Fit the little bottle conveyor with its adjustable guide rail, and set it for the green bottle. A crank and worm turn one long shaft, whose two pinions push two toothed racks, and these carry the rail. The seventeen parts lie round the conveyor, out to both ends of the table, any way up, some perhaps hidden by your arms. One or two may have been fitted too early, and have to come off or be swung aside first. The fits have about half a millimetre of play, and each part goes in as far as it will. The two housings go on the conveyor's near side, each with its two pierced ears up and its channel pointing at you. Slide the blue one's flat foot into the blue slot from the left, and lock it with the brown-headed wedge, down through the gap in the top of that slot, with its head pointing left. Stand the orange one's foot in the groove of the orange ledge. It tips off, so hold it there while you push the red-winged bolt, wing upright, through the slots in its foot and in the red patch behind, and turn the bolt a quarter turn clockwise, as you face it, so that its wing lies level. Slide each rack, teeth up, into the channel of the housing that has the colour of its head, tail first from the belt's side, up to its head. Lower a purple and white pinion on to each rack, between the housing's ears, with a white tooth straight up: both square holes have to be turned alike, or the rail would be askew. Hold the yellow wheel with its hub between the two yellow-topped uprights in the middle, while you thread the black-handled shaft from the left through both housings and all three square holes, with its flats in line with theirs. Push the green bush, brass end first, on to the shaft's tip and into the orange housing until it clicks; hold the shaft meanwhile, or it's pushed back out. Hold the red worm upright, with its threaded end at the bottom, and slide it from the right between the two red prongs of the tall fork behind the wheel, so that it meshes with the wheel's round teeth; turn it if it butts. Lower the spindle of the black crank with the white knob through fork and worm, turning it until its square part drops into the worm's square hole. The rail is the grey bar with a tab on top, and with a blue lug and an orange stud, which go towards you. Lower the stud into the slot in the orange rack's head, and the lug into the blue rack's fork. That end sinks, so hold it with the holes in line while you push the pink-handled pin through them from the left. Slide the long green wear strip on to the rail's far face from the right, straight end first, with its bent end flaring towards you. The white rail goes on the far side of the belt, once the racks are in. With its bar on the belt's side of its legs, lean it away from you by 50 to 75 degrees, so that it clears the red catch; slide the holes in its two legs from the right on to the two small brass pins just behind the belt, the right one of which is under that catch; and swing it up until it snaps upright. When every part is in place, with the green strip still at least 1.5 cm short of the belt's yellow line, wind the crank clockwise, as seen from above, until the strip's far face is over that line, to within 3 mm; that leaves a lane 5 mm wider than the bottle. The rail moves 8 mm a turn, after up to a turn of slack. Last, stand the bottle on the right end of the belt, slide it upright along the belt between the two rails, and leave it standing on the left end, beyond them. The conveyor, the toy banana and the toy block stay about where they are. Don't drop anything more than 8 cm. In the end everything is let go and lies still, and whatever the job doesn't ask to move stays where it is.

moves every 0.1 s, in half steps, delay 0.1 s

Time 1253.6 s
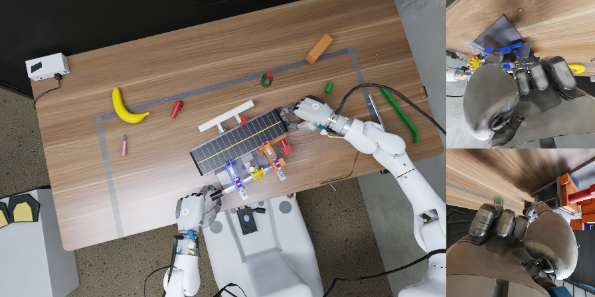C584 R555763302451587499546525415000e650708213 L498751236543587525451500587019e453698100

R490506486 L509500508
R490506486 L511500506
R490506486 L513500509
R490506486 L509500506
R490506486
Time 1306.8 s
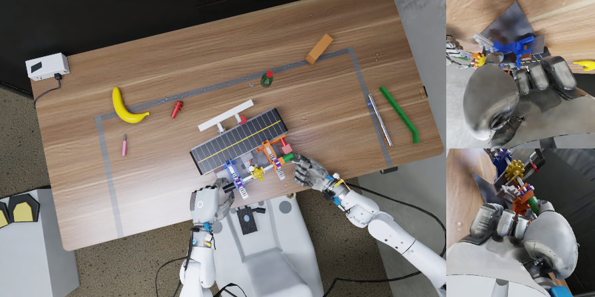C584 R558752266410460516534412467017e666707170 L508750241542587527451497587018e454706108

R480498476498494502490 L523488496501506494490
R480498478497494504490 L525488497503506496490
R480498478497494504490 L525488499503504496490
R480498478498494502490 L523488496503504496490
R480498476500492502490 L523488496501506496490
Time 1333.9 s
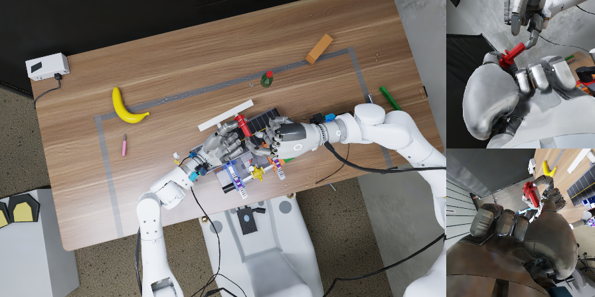C584 R522700277427550546567566535034e651688229 L513703287564428527566569529026e462720163

hold
hold
R493502507499498504500
R485504513499496504500
R485508515497496504500
R488504512
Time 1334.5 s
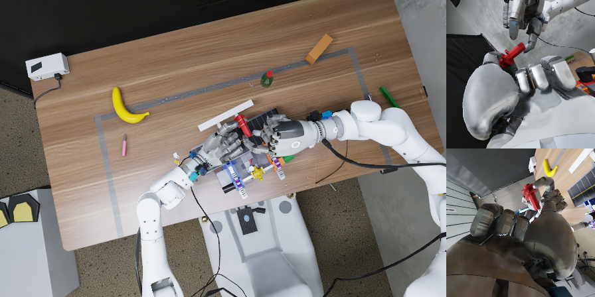C584 R521701279425549544565567536034e649689231 L513703287564428527566569529026e462720163

R492502509500498502500
R491504506
R489506506
R487508506
R491504506
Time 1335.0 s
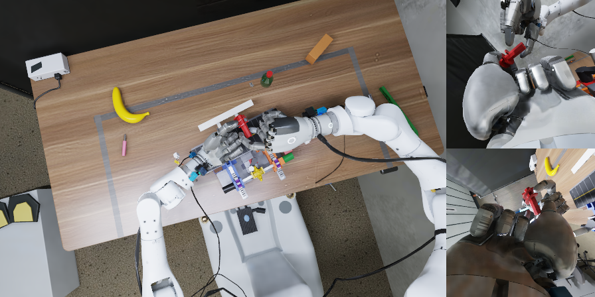C584 R518703281424548543564568537034e645690233 L513703287564428527566569529026e462720163

R495502503500500500464
R498500502500500500464
R498500500500500502488
R500500500500500502488
R500500500500500500488
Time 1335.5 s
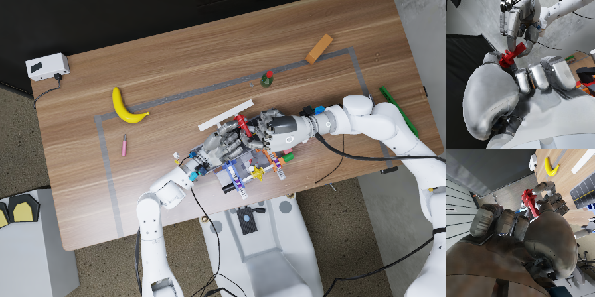C584 R517703281424548543563568536014e644691233 L513703287564428527566569529026e462720163

hold
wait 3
L500502500500500500524
L500502500500500500524
L500500500500500500519
hold
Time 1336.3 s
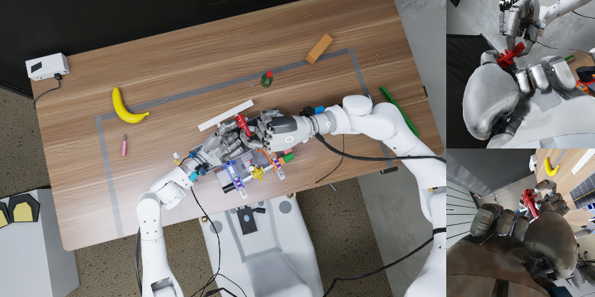C584 R517703281424548543564568537014e644691233 L513703287564428527566570529044e462720163

hold
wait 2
L487512495
L477524492
L479524494
L481522494
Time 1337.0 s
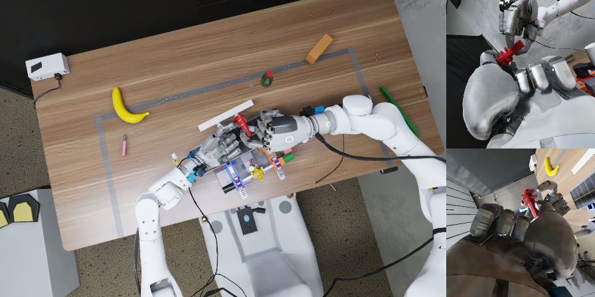C584 R517703281424548543563568537014e644691233 L511705287564428526566569529044e461720162

L481520492
L479524494
L483520495
L485516495
L485514495
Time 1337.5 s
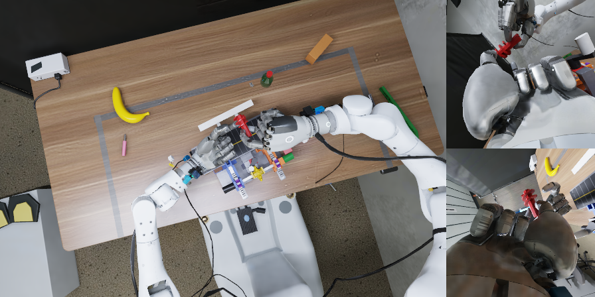C584 R517703281424548543563568537014e644691233 L508709285564428526566569529044e460720160

L485514495
L487516495e485492493
L488514498e487492493
L490510498
L494502501
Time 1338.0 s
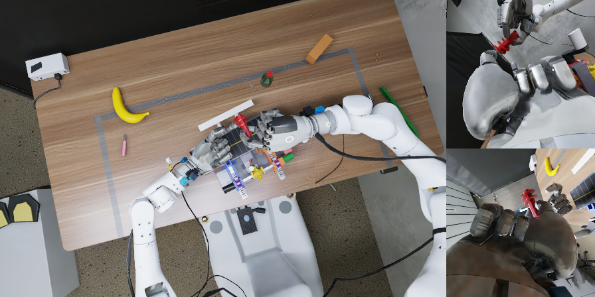C584 R517703281424548543563568537014e644691233 L506712284564428527566569529044e458719159

hold
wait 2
R507500497485504495490 L482520488504498509500
R514500492469506492490 L464542475507496516500
R513498496481504494490 L470538478504496513500
R514498501481506492490 L488524477506494520500
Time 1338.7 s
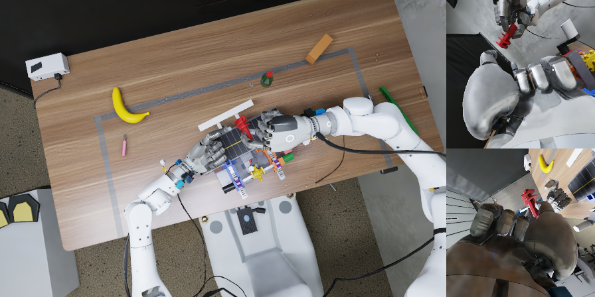C584 R518703280426556538566570527014e645690233 L502716282568431525561572532044e456718156

R517498497469508490490 L501512474513492529500
R521498496465510489490 L504510468514490533500
R523502498466510487490 L508514467514492535500
R523508496464508487490 L510512467514492535500
R521512496464508487490 L510510469514492535500
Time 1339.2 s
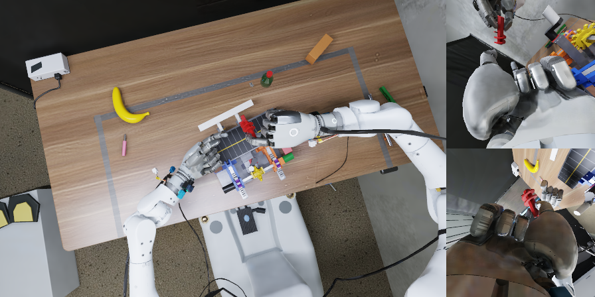C584 R522703278434571524573568502014e647688233 L501718277582448524537581546044e454718146

R521518496466510487490 L512508468514492533500
R522522494466510487490 L514508468514492533500
R522530492464508487490 L514508468514492535500
R520532492463508489490 L514508468514492535500
R521538496463510489490 L514506468514492533500
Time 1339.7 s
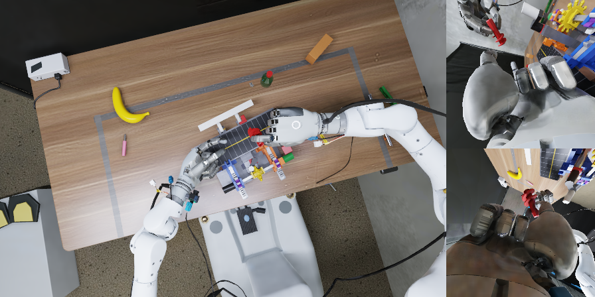C584 R527707275443582501579555474014e650686232 L503719270593476527504580560044e453716133

R522542494464510487490 L516506468512492533500
R522550492464508487490 L516506468512490533500
R522552492464508487490 L514504470514492533500
R522558494464510487490 L516506468514492533500
R522562492464510487490 L514506470514492535500
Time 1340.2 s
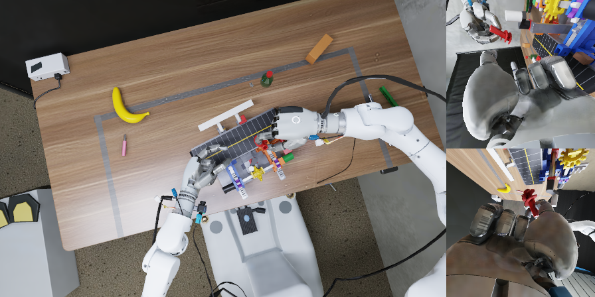C584 R531716273450584480581537455014e651686230 L505719265594498533478569568044e453713124

R522568492462508487490 L516506468514492533500
R522570492462508487490 L518508469512492533500
R520570492463510489490 L520510469512492533500
R518568489465508489490 L520506469514494533500
R518564491468508488490 L518506469512494533500
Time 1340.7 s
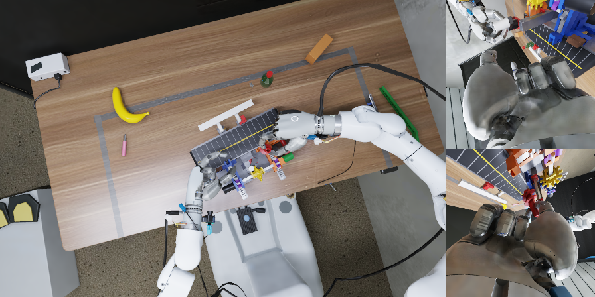C584 R537733270456578455579509440014e651689229 L507719259587524544450545574044e452709117

R516558493469508490490 L518508471512492533500
R509534496483504495490 L519508473514492535500
R505518497494502497490 L519510473514492533500
R500502502 L519508477512492533500
L521510477512492533500
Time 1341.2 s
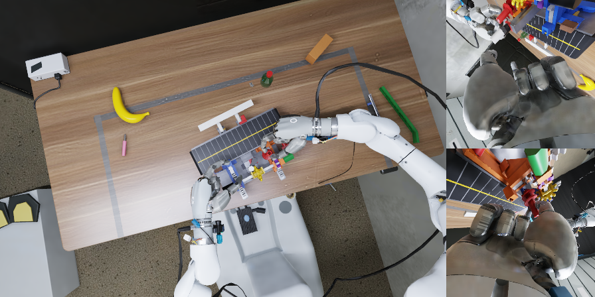C584 R538740269458573446577497437014e650691228 L510720254574541554435521573044e451707114

L531514496512494531500
L537520509512494525500
L523508517510496514500
L512500523505498505500
L510506522
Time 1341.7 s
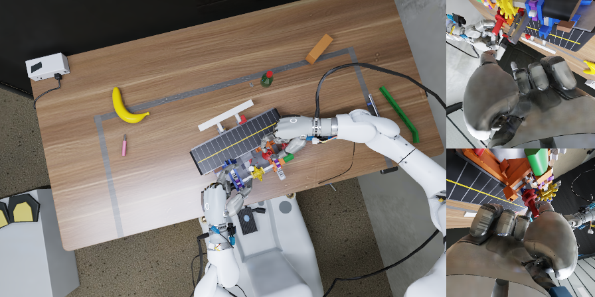C584 R538740269458573446577497437014e650691228 L517725253561550561429500571044e454712118

L512508521
L511506518
L510506514
L510506512
L508506512
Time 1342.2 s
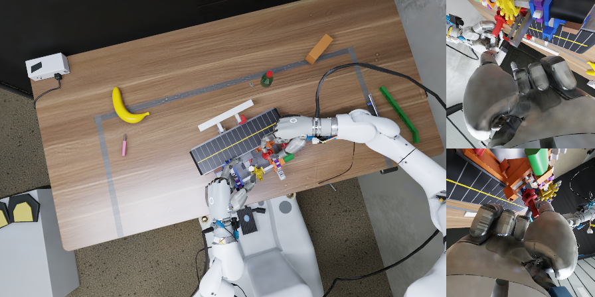C584 R538741269458573446577498437014e650691228 L520727256561550561429500571044e456716122

L508506512
L506506509
L503504507
L499500504
hold
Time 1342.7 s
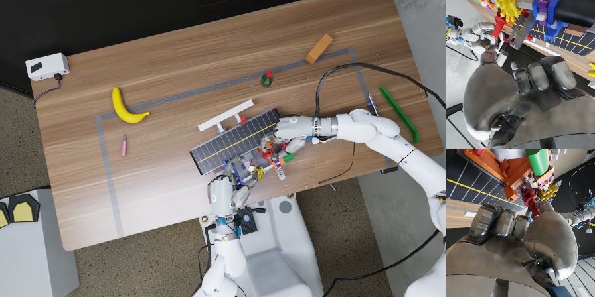C584 R538741269458573446577498436014e650691228 L521728258561550561429500571044e457717124

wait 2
L509508508500502500500
L513512515500504500500
L515514515500506500500
L512508514
L508506510
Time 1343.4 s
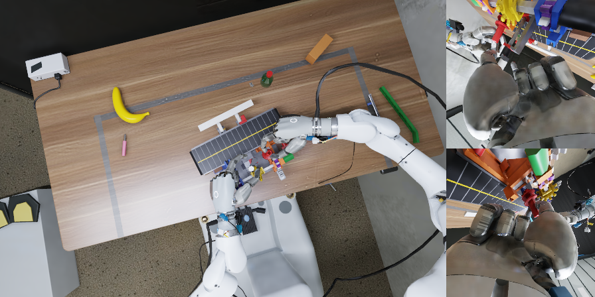C584 R538741269458573446577498436014e650691228 L524730260563550559431500573044e458719126

L508504510
L508506510
L510508510
L508506510
L505502507500502500460
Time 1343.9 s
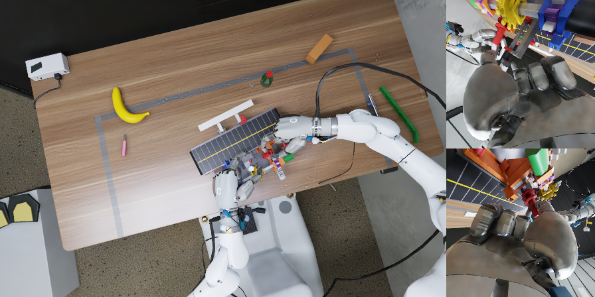C584 R538741270458573446577498436014e650691228 L526732262563550559432500573044e460720128

L502500502500502500460
L500500500500500500481
L498500502500500500488
L498500502500500500488
L498500500500500502488
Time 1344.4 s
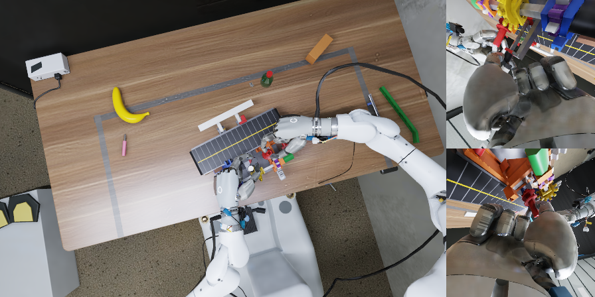C584 R538741270458573446577498436014e650691228 L526732263564550558432501574015e460720129

hold
hold
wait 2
L498494502
L500486502
L500480502
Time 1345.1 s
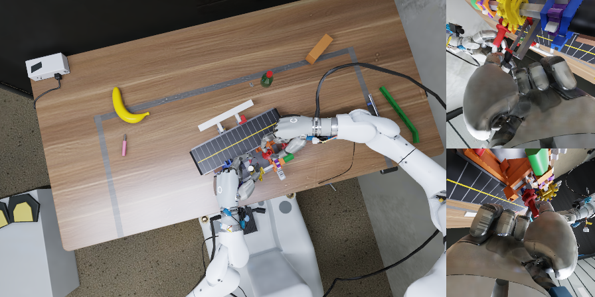C584 R538741270458573446577498436014e650691228 L526732263563551558432501574015e460720129

L500474500
L500484500
L502492500
hold
hold
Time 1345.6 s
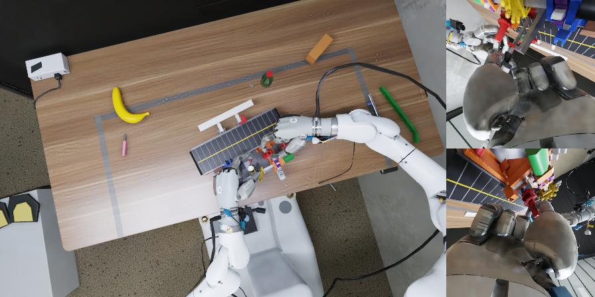C584 R538741270458573447577498436014e650691228 L526729263563551558432500573015e459720130

L502476500
L502454500
L502436502
L502436502
L502436502
L502436500
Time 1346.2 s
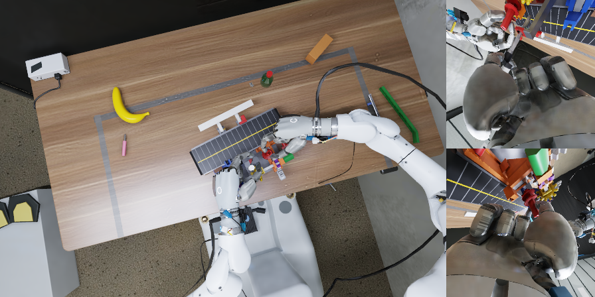C584 R538741270458573447577498436014e650691228 L526719263563552558432500573015e459720132

L504436501
L504434501
L504456503
L502476502
L502496500
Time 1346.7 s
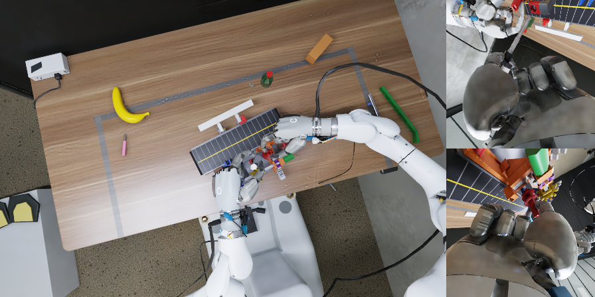C584 R538741270458573447577498436014e650691228 L526707263563551558432500573015e458721137

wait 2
R489504492503498496490
R478508486505496495490
R479500484505496497490
R480498486
R482500488502498498490
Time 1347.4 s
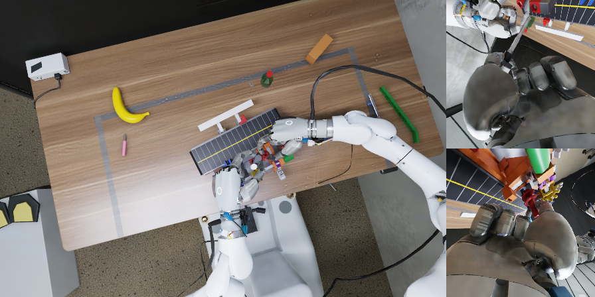C584 R536742268461576448578497437014e650692228 L526707263563551558432500573015e459721137

R484502489
R484498489
R486498489
R484500489
R484500487
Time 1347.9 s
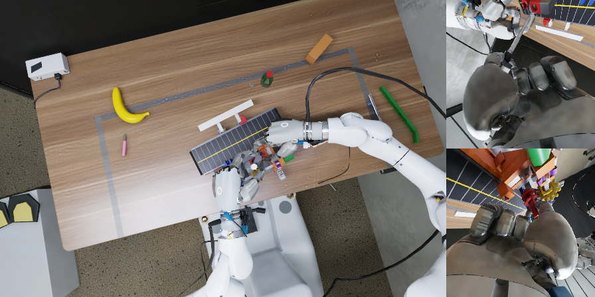C584 R532742266462577449578497437014e649692229 L526707263563551558432500573015e459721137

R486500487
R492500490
R495500495
R497500495
R499500496
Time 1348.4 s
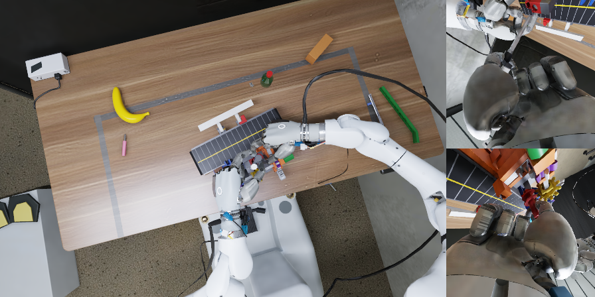C584 R531742265462577449578497438014e649693229 L526707263563551558432500573015e459721137

R499500496
R499500496
R499500496
R499500496
R499500496
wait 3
R494500497
R491498496495498503490
R487498493
R485498493
R491496494
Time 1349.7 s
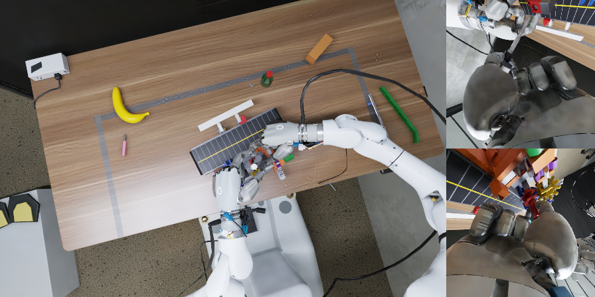C584 R529743264462575447579496438014e648693229 L526707263563551558432500573015e459721137

R494496497
R496496499
R498496500
R498496500
R498496500
R498496500
R498496500
R498496500
R498496500
R498496500
R498496500
R498496500
R494496499
R491498496
R489498496
R489496494
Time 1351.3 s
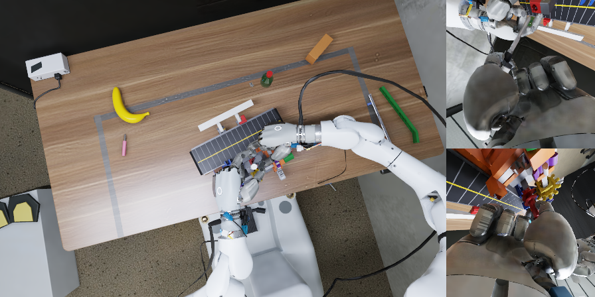C584 R528743263462575446579496438014e647694229 L526707263563551558432500573015e459721137

R489496494
R489496494
R491496496
R494496497
R496496499
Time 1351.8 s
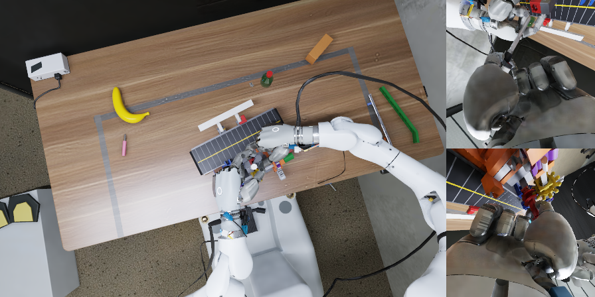C584 R526743263462575446579496438014e647694229 L526707263563551558432500573015e458721137

R496496499
R496496499
R496496499
R498496500
R498496500
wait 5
L500504500500506500490
L500508500498514500490
L494520501496516501490
L492524499495516503490
L494526499497510504490
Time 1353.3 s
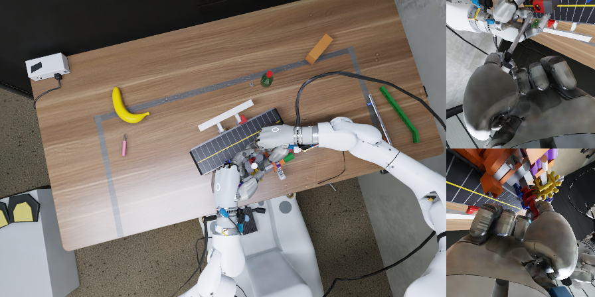C584 R526743262462575446579496438014e647694229 L527707263570550551441501581015e454717135

L494526499
L496520499
L498512500
L498506500
L498506500
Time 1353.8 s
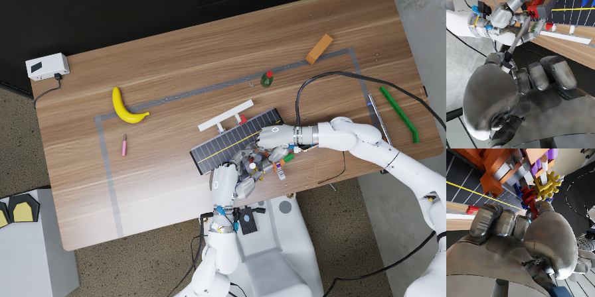C584 R526743262462575446579496438014e647694229 L526710263570551549442501582015e453716134

L498506500
L498504500
L498506500
L498506500
L498504500
L498504500
L498504500
L498504500
L498504500
L498504500
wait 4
L500504502498492498490
L500506502496484497490
L506504499497488495490
L504500503
L502504502
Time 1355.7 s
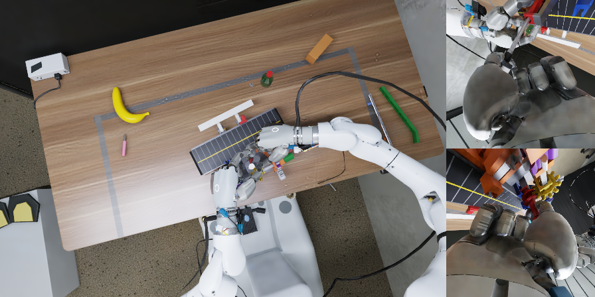C584 R526743262462575446579496438014e647694229 L526712263567552553436504577015e456718134

L502512500
L502514498
L502518500
L500522500
L500526500
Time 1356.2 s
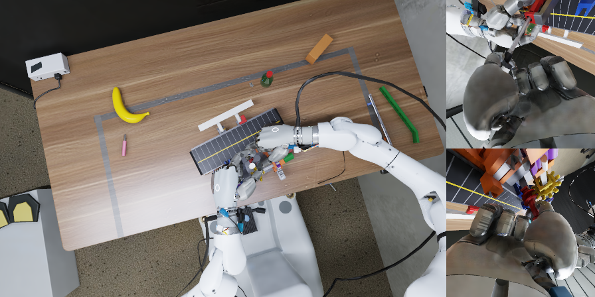C584 R526743262462575446579496438014e647694229 L526713263567550554436503577015e456718133

L500518498
L500516498
L500514498
L500508500
L500506500
